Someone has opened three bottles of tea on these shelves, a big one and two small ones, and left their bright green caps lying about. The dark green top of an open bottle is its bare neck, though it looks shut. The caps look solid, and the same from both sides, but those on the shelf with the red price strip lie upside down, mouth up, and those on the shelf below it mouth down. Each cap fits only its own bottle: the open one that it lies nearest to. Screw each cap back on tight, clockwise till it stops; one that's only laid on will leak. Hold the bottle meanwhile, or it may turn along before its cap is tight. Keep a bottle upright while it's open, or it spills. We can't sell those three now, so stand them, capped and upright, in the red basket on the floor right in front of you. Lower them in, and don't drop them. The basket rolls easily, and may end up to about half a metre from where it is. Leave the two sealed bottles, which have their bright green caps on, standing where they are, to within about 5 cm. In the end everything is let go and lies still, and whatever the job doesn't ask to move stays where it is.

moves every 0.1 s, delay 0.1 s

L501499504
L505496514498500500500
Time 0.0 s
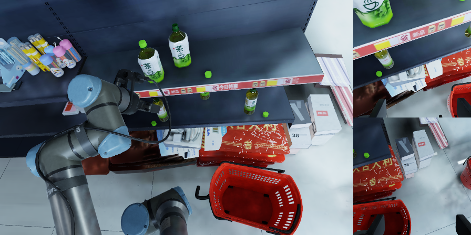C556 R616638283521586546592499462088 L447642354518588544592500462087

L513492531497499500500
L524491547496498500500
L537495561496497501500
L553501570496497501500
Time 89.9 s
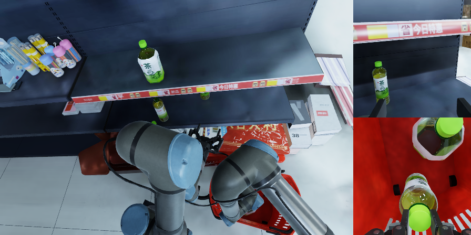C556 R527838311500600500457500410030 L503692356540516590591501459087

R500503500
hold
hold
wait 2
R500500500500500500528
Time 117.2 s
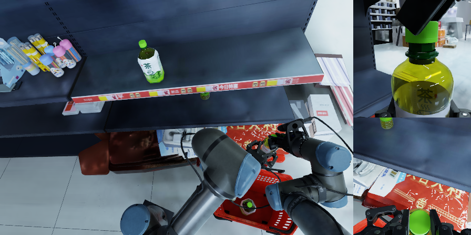C556 R568706342481576562596500529029 L574729343576513563564500423058

R500503500
hold
R500500500500500500528
R500499499500500500528
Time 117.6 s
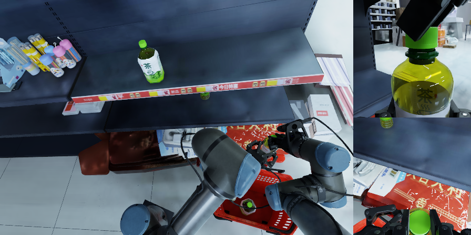C556 R568707342481577562596500529029 L574729343576512563564500423058

R500500499500500500528
R500500500500500500521
R500501500492500498508
R500502499484500496500
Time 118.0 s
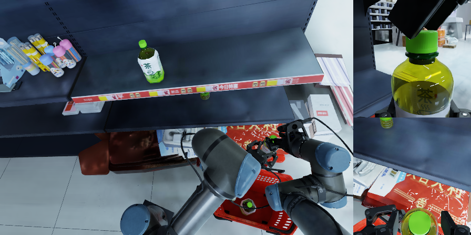C556 R568707341482577561596500529057 L574729343576512563564500423058

R500500499480500494500
R500500499488500496500
R500499500495500498500
hold
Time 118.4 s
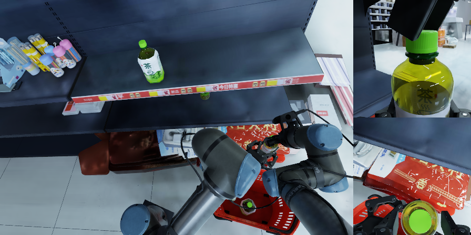C556 R568708341486588545596500529057 L574729343576512563564500423058

hold
hold
hold
L501500499500507500490
L502500497500515500490
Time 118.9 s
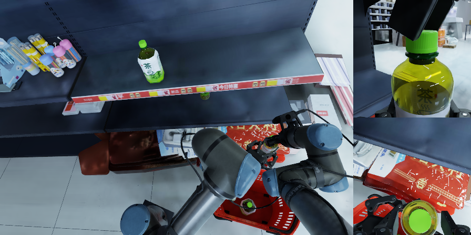C556 R568707341486588545596500529057 L574729343577512563563500422058

L501501496500520500490
L501500496500520500490
R500501500494500498500 L500501497500519500490
R501503499488499496500 L500501497500519501490
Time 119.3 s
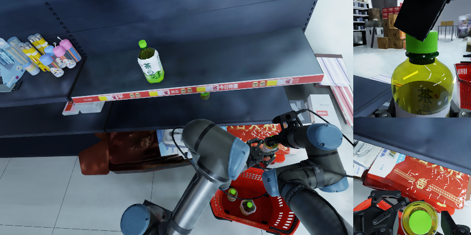C556 R568707341487589544596500529057 L574729342590512543543500410058

R500503500489499496500 L500501497500513500490
R501504499488500496500 L501501497500513500490
R500504499487500496500 L501501497500514500490
R501503499488500497500 L500502498500513501490
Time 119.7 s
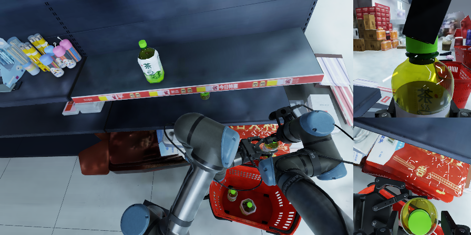C556 R568708341490594533596500529057 L575729341595512528528500404058

R500504498489500497500 L500501499500506500490
R501504498487500496500
R501503499488500496500
R501503499488500496500 L499502500
